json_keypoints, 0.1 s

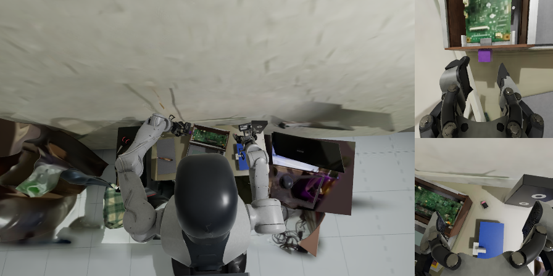R 454 -240 182, 81 12 -57, 16 -99 2, 121. L 523 121 56, 5 -61 -79, -93 27 -26, 39. Camera 70 -22 1280, 31 0 -95, -5 -100 -2
{"right": {"points": [357.2, -254.8, 250.6, 443.3, -170.9, 180.7, 465.7, -309.7, 183.0]}, "left": {"points": [517.4, 193.7, 151.1, 496.2, 128.4, 48.4, 550.7, 112.8, 63.9]}}

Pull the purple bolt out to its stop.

{"left": {"points": [517.1, 188.4, 142.6, 495.6, 123.1, 40.0, 549.4, 107.4, 55.1]}}
